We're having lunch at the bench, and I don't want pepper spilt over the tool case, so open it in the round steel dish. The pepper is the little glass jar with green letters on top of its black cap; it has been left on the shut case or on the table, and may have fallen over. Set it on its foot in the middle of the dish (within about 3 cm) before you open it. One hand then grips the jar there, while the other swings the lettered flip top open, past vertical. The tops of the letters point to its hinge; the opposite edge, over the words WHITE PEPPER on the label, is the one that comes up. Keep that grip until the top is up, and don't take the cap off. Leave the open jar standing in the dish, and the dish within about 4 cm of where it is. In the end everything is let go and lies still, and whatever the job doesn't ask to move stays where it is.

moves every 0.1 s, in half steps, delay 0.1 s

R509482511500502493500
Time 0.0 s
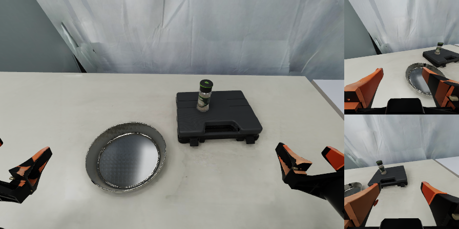C546 R568575298496526596599515500100 L429569295517520596598506481100

R518466524501506487500
R524436554505504475500
R525410577508502466500
R514414589510496465500
R502430590509490467500
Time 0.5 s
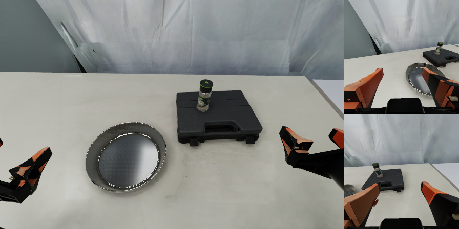C546 R571567306500527596600504499100 L429569295517520596598506481100

R492448585507488471500
R480464585506482477500
R471474586506476479500
R464482586503474483500
R456494582502470489500
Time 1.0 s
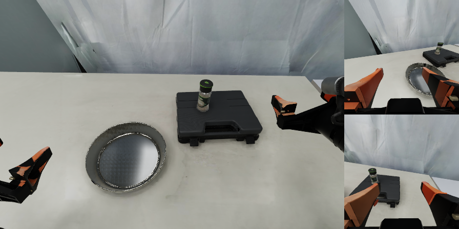C546 R568560323496525597599486508100 L429569295517520596598506481100

R451506578501470490500
R453514574500470493500
R450524569498470497500
R447532564497468499500
R449532558497470499500
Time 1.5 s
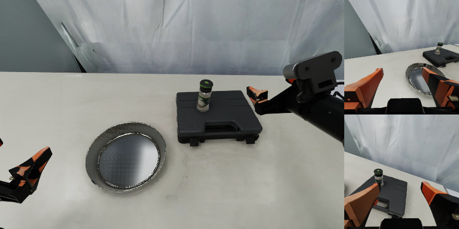C546 R559564338478529593594480529100 L429569295517520596598506481100

R447538550495468503500
R446546545494468506500
R452544537493470507500
R452548529494470509500
R457546522492472510500
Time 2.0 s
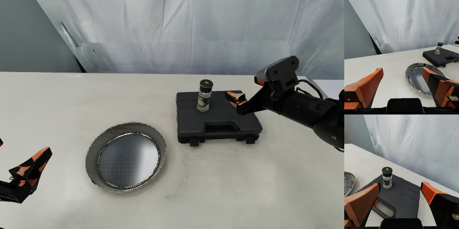C546 R548574347457533584586485549100 L429569295517520596598506481100

R459546518492476510500
R472530512496482508500
R477524508496486508500
R480522506496486508500
R482522505496488508500
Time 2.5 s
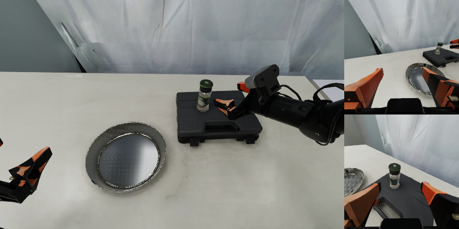C546 R541582350444535575578492562100 L429569295517520596598506481100

R483520504497490507500
R488516503497492507500
R489514505498492504500
R489512505498492504500
R491512504498492504500
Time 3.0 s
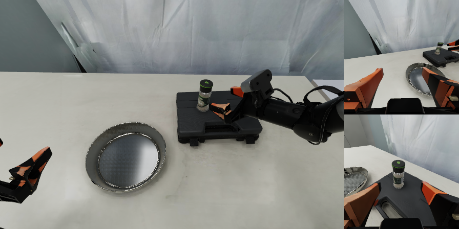C546 R538586350439535571575497567100 L429569295517520596598506481100

R491512504498492504500
R494506502498496504500
R498502504
hold
hold
